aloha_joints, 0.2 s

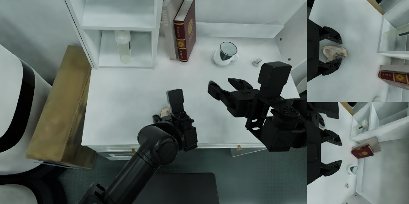R joints -43 -49 66 -139 -89 20 -79, 439 -76 229, 81 11 -57, 14 -99 1, 61. L joints -4 18 -35 -112 70 37 76, 401 84 13, 55 10 -83, 19 -98 0, 63. Camera 151 186 719, 40 -7 -91, -3 -100 6
[-0.077, 0.309, -0.609, -1.954, 1.218, 0.651, 1.331, 0.68, -0.751, -0.863, 1.157, -2.422, -1.557, 0.341, -1.377, 0.66]

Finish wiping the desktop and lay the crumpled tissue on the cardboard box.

[-0.077, 0.311, -0.607, -1.957, 1.218, 0.650, 1.331, 0.67, -0.751, -0.863, 1.157, -2.422, -1.557, 0.341, -1.377, 0.67]
